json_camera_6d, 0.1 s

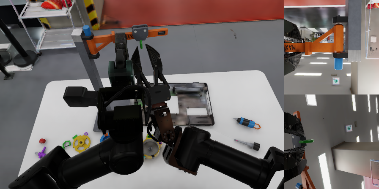R 1 -133 569, -25 -97 3, -96 25 -12, 24. L -55 -157 548, -6 -83 55, -4 -55 -83, 20. Camera 845, -5 -56 -82
{"right": {"position": [0.001, -0.133, 0.569], "rotation": [-0.104, 0.058, 0.993, -0.962, 0.246, -0.115], "gripper": 0.024}, "left": {"position": [-0.055, -0.157, 0.548], "rotation": [-0.997, 0.071, 0.006, -0.044, -0.551, -0.833], "gripper": 0.020}}

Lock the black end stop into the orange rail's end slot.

{"right": {"position": [0.007, -0.115, 0.569], "rotation": [-0.097, 0.065, 0.993, -0.962, 0.249, -0.110], "gripper": 0.024}, "left": {"position": [-0.055, -0.157, 0.548], "rotation": [-0.998, 0.069, 0.007, -0.044, -0.551, -0.833], "gripper": 0.000}}
